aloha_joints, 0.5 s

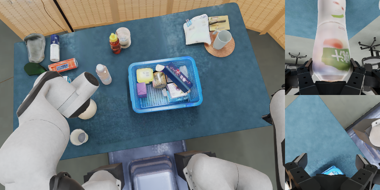R joints -24 -53 -13 -150 -10 98 55, 213 -441 369, 1 0 -100, -76 65 -1, 85. L joints 8 -4 -8 -151 53 109 -12, 324 420 175, -29 76 -58, -93 -36 0, 57. Camera 152 25 1044, 25 -4 -97, -16 -99 0
[0.138, -0.072, -0.145, -2.637, 0.929, 1.907, -0.217, 0.67, -0.426, -0.923, -0.219, -2.621, -0.178, 1.712, 0.954, 1.00]

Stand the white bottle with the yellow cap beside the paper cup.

[0.127, -0.069, -0.141, -2.634, 0.927, 1.903, -0.211, 0.43, -0.426, -0.923, -0.219, -2.621, -0.178, 1.712, 0.954, 1.00]
